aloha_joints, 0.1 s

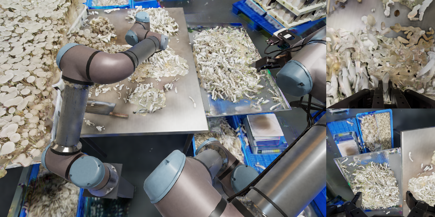R joints 44 -126 110 -94 -71 -40, 374 -375 428, 47 -1 -88, 3 100 0, 88. L joints 71 -42 62 -110 -90 -35, 781 167 53, 0 0 -100, -28 96 0, 13. Camera -109 2 931, 50 3 -87, 6 -100 0
[1.232, -0.728, 1.090, -1.920, -1.575, -0.615, 0.15, 0.765, -2.194, 1.916, -1.644, -1.240, -0.705, 1.00]

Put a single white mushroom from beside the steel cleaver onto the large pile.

[1.231, -0.723, 1.089, -1.921, -1.574, -0.613, 0.15, 0.765, -2.194, 1.916, -1.644, -1.240, -0.705, 1.00]
